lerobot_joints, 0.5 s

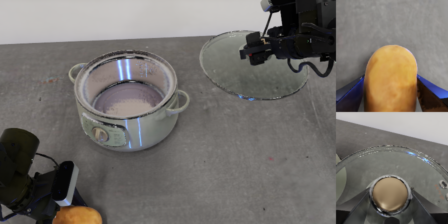R joints 11 97 86 -23 -6 -4, 493 -190 227, 76 25 -60, 31 -95 -1, 45. L joints -8 84 42 -42 30 86, 219 183 31, 0 -51 -86, -100 7 -4, 57. Camera -35 24 610, 68 -3 -74, -5 -100 0
{"right_j1.pos": 10.9, "right_j2.pos": 97.1, "right_j3.pos": 85.7, "right_j4.pos": -23.3, "right_j5.pos": -6.4, "right_j6.pos": -4.2, "right_grip.pos": 51, "left_j1.pos": -7.8, "left_j2.pos": 83.6, "left_j3.pos": 41.7, "left_j4.pos": -41.9, "left_j5.pos": 29.9, "left_j6.pos": 85.7, "left_grip.pos": 65}

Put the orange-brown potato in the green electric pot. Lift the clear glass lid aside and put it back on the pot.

{"right_j1.pos": 10.9, "right_j2.pos": 97.1, "right_j3.pos": 85.7, "right_j4.pos": -23.3, "right_j5.pos": -6.4, "right_j6.pos": -4.2, "right_grip.pos": 0, "left_j1.pos": -8.9, "left_j2.pos": 76.8, "left_j3.pos": 52.3, "left_j4.pos": -55.0, "left_j5.pos": 28.6, "left_j6.pos": 77.6, "left_grip.pos": 19}
